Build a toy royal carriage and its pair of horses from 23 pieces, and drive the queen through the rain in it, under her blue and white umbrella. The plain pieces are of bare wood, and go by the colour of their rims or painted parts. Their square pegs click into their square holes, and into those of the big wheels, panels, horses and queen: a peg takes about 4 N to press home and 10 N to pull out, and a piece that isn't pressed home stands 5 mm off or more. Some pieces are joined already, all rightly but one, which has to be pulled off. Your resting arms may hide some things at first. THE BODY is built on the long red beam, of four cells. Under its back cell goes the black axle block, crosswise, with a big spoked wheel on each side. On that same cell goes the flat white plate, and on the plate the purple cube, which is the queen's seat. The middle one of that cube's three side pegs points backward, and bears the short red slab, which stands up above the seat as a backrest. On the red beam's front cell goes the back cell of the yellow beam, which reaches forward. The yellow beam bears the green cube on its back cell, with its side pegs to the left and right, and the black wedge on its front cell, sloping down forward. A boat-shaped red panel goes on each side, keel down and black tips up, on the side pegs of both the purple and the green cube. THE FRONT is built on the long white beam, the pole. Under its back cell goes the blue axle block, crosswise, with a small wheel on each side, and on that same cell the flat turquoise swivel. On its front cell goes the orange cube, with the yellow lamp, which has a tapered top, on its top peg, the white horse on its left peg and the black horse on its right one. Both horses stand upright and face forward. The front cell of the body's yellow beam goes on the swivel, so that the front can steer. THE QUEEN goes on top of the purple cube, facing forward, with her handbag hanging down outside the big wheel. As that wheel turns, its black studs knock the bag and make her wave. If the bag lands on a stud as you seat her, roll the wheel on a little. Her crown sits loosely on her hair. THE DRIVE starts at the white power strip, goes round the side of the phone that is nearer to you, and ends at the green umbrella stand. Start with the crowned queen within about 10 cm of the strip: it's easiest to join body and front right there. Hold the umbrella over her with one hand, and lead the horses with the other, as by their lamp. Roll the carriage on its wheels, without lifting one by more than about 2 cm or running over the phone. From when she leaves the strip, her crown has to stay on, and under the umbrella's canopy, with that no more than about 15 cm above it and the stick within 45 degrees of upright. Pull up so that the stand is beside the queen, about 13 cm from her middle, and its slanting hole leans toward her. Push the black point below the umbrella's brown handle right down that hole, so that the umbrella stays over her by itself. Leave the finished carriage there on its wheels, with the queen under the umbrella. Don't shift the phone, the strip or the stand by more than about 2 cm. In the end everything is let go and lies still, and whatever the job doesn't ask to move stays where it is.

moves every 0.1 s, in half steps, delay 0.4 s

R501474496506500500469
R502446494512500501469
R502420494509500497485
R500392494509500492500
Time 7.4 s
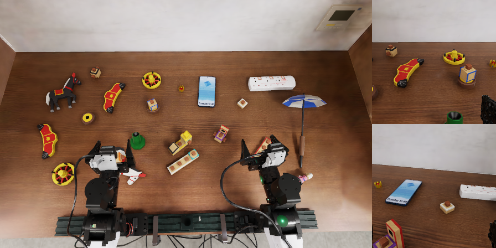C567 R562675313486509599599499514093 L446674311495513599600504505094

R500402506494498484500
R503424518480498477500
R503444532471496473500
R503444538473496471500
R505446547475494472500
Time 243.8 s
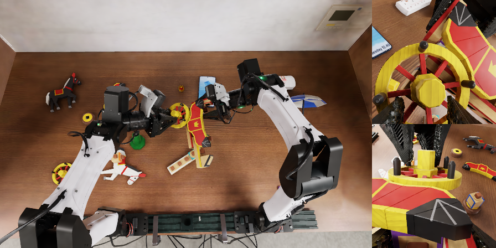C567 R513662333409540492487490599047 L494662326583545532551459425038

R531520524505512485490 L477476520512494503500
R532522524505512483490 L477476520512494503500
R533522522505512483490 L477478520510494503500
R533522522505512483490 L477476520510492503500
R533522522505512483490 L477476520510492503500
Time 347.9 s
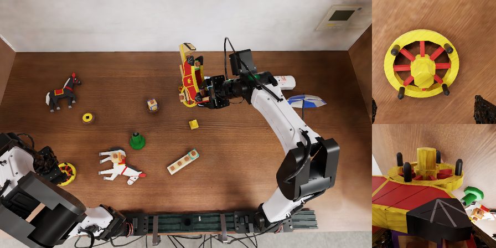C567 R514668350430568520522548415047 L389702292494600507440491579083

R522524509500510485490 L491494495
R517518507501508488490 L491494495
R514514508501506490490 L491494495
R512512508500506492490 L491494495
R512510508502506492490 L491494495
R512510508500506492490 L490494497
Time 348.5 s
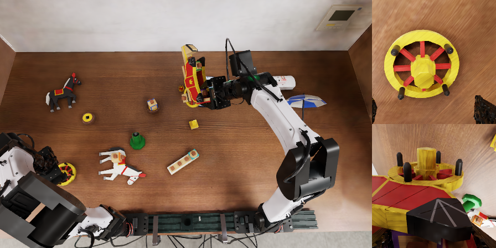C567 R516670351433571522522547414047 L389702292494600507440491579083

R512510508500506492490 L492496498
R512508508502506492490 L494496498
R512510508502506492490 L496496499
R512510508500506492490 L498496499
R512510508500506492490 L498496499
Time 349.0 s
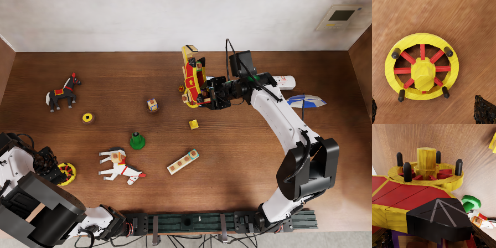C567 R516671351434572522522546414047 L389702292493600506439491579083

R512508508502506492490 L498512499499500498466
R512508508502506492490 L498524501495500494466
R512508508502506492490 L500532500494500492485
R512508508500506492490 L501540498493500489500
R512508508500506492490 L501536498492500491500
R510508507502504494490 L502532499494500492500
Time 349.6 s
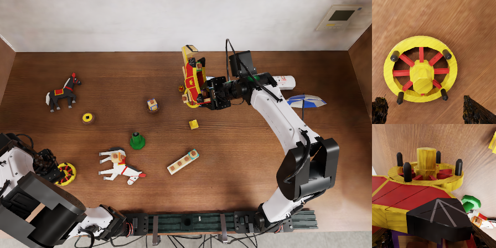C567 R516671351434572522522546414047 L388702292492599507439490579057

R508506507502504494490 L502530499494500492500
R508506507502504494490 L502524499496500493500
R507506506502504494490 L502526499494500492500
R507506504502504494490 L502526499496500493500
R507506504501504496490 L502526501496500493500
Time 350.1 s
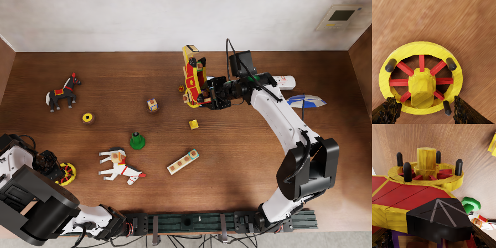C567 R516671351435572522522546414047 L387707292496600504439494579049

R507506504 L502518501495500494500
R505506506 L502514501497500495500
R507504506 L502512501
R507504506 L502510501
R507504504 L502510501
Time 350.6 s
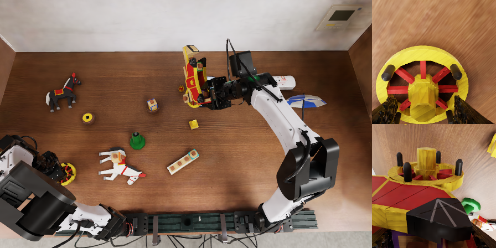C567 R516671351435573522522546414047 L387710292498600502438497579049

R507504506 L502510501
R507504504 L502510501
R505504504 L502510501
R507504504 L502510501
R507504504 L502508501
R505504506 L499504502
R505504506
R507504506
R507504506
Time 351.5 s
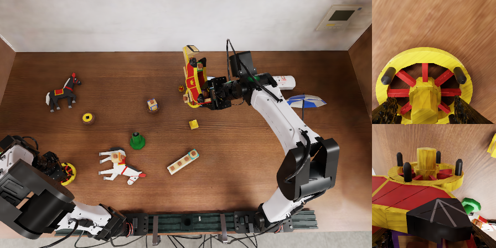C567 R517671351435573523522546414047 L388711291499600501438499579049

R505504506
R505504506 L499498504
R507504506 L499498504
R505504506 L499498504
R507504506 L499498504
R507504506 L497498503
R505504506 L497498503500500500460
R507504506 L497498503500500500460
R507504506 L497496503500500500473
R505504506 L499498502500500500482
R505504506 L499498504500500500482
R505504506 L499498502500500500482
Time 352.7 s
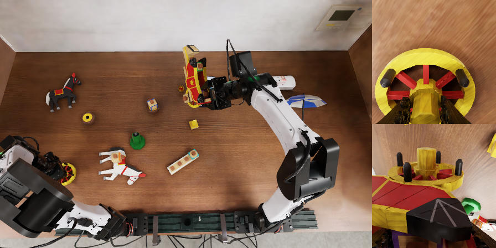C567 R517671351435573523522546414047 L388712291500600501438500579023

R505504506
R507504506 L497498503
R505504504
R505504504
R503504503
R503502503
R503502503
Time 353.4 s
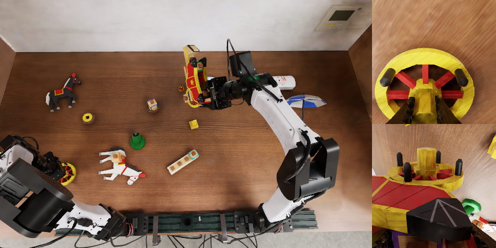C567 R517672351436573523522546414047 L388712291500600501438499579018

R504502501
R504502501
R503502503
R503502503
R504502501
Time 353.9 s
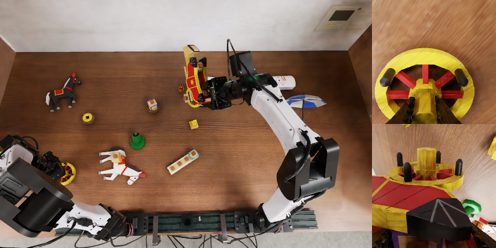C567 R517672351436573523522546414047 L387712292500600501438499579018

R503502503
R504504501 L500472500505500506490
R504502501 L500444500509500511490
R504504501 L509430528517506513490
R503502503 L512426558525514514490
R503502503 L522438575527518508490
R503502503 L536452584527520502490
R503502503 L544456584530522498490
R503502503 L547458587532522499490
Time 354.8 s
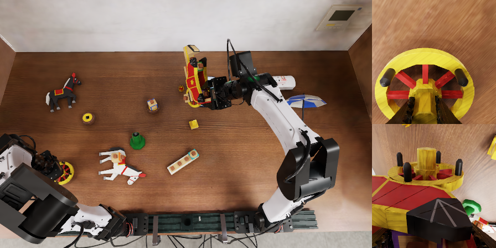C567 R517672351436573523522546414047 L388706293496600504439495579018

L535464565525516499490
L538462568527516500490
L544460571527518500490
L555456583532524499490
L542462562527518500490
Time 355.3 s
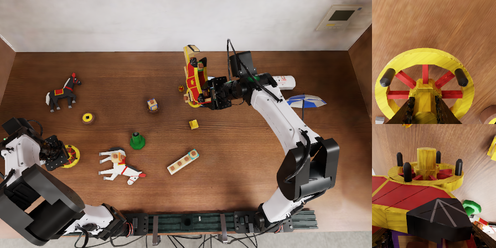C567 R517672352436573524522546414047 L394700307498599517450484585018

L545460559528518498490
L555458562528520496490
L569456570531524495490
L553462553524518497490
L556460550524518495490
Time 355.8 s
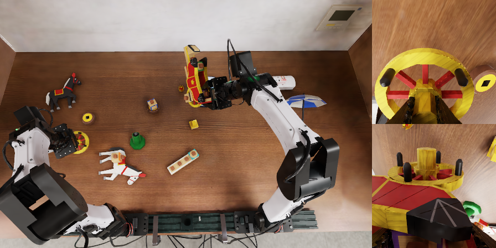C567 R517672352437574524522546414047 L402697318502596529459474588018

L562458552527520493490
L576454562529526492490
L562460545524520495490
L565460540523520492490
L571456542526522491490
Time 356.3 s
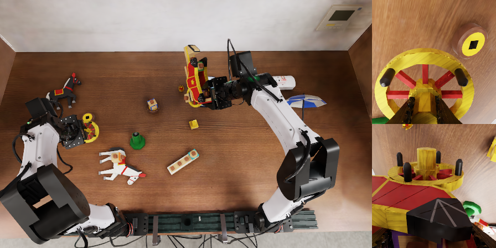C567 R517672352437574524521546414047 L411693329509592539469465588019

L586452546528526490490
L568460532521520492490
L570460525520522489490
L578458527522524490490
L592452534527528487490
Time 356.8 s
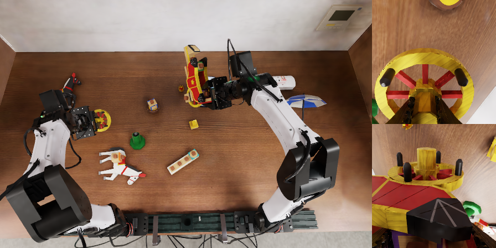C567 R517672352437574524521546414047 L423689338518586548479456587019

L574458524522522490490
L575458516520522487490
L581458514520524487490
L598454514523528486490
L577462506518522489490
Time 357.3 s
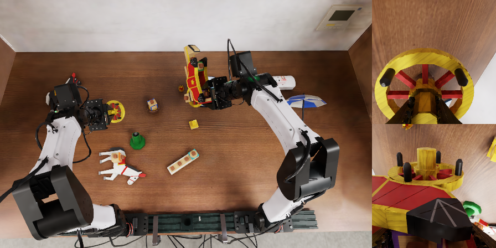C567 R517672352437574524521546414047 L436685345529580553488448585019

L577464500517524486490
L584464498517526486490
L601460498519530485490
L579468492515524486490
L577470487513524485490
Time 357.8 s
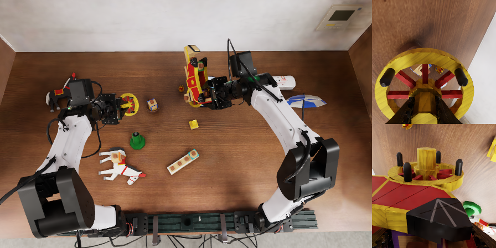C567 R517672352437574524521546414047 L450681349541572556495441580019

L584470483513526485490
L601468482515530484490
L579476480510524486490
L576480475508524486490
L581480474508526486490
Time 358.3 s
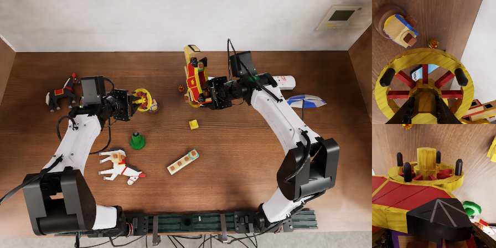C567 R517672352437574524521546414047 L463676351552565556502434575019

L590480472509528484490
L575486472506524485490
L561498476503518488490
L552508480500514492490
L549512483500514494490
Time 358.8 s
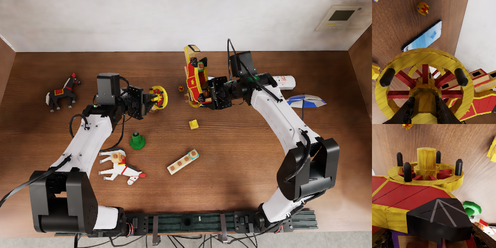C567 R517672352437574524521546414047 L479671351564556552508428569019

L542518483498512493490
L534518483497510495490
L530518484495508494490
L527520487495508496490
L526524491497506497490
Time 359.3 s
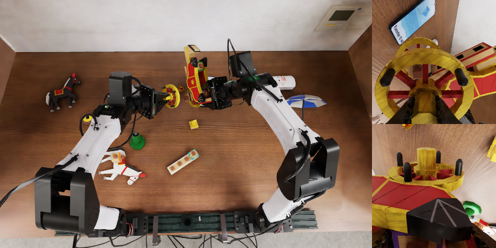C567 R517672352437574524521546414047 L489669351571551549510424564019

L525520493499506498490
L521518492499506498490
L516518488
L512514487
L512510487
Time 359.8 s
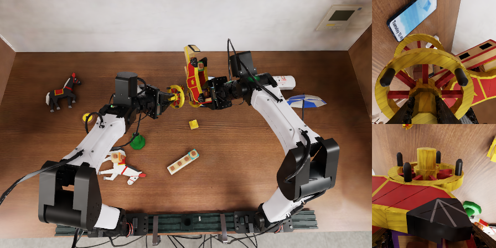C567 R517672352437574524521546414047 L492671351573550548510424564019

L510510486
L510510486
L510510486
L510510486
L510510486
L510510488
L507506492
L504500495
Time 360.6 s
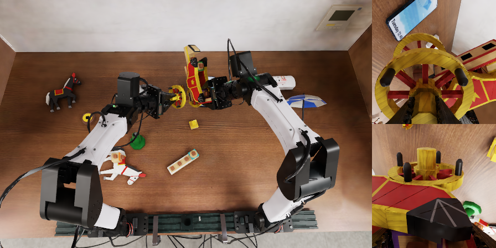C567 R517672352437574524521546414047 L493672352573550547510424564019

L504500495
L504500495
L504500495
L503500497
L501500496
L501500496
L501500496
L501500496
hold
L503498497
L502498499
L502496499
hold
R490500497 L500502500496496501490
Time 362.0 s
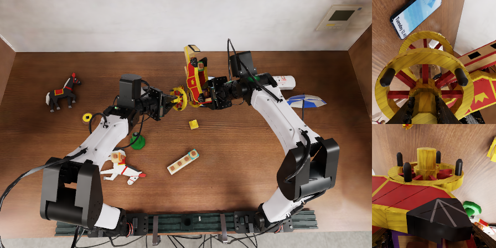C567 R517672352437574524521546414047 L495673350574550546511425565018

R485500495 L499506502493492502490
R483500493 L499508502493492502490
R482502490499498498490 L497510503493490502490
R479504487 L495510503491490503490
R478504489 L495512503491490503490
R480504490 L495512503491488503490
R480504490 L494510505493488504490
R486504492 L495510503493490504490
R490506491 L495508503495492503490
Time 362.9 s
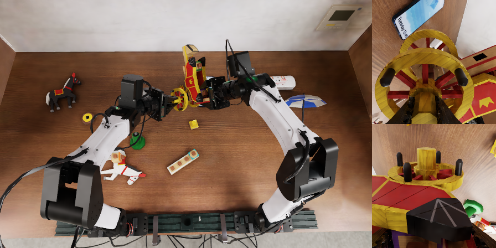C567 R515672352436573524521547414047 L495674350572552546509427568018

R494506492 L495506503495494503490
R496506493 L496506501497496503490
R496506493 L496504501
R494506492 L496504501
R494506492 L496504501
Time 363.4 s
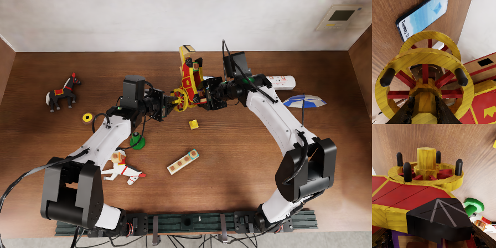C567 R513671351436573524521547414047 L495675350570553547507429570018

R496506493 L496504501
R494506492 L496504501
R494504492 L497502503
R494506492
R494506492
R494504492
R494506492
